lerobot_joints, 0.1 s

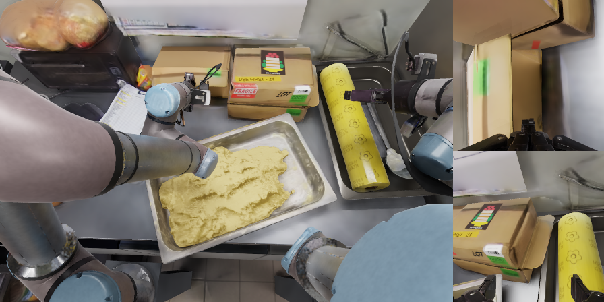R joints 49 -99 131 -139 -47 139, 521 -330 234, 60 37 -71, 23 -93 -29, 87. L joints 60 -64 126 -194 -74 -107, 639 160 99, 70 -8 -71, -70 8 -70, 1. Camera 81 2 769, 43 4 -90, 4 -100 -3
{"right_j1.pos": 48.9, "right_j2.pos": -98.9, "right_j3.pos": 131.2, "right_j4.pos": -139.5, "right_j5.pos": -47.3, "right_j6.pos": 138.6, "right_grip.pos": 100, "left_j1.pos": 59.9, "left_j2.pos": -64.3, "left_j3.pos": 125.6, "left_j4.pos": -193.6, "left_j5.pos": -73.9, "left_j6.pos": -106.5, "left_grip.pos": 1}

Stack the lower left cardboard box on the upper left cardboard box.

{"right_j1.pos": 48.9, "right_j2.pos": -98.9, "right_j3.pos": 131.2, "right_j4.pos": -139.5, "right_j5.pos": -47.3, "right_j6.pos": 138.6, "right_grip.pos": 100, "left_j1.pos": 60.5, "left_j2.pos": -66.5, "left_j3.pos": 124.6, "left_j4.pos": -190.7, "left_j5.pos": -74.3, "left_j6.pos": -106.1, "left_grip.pos": 0}
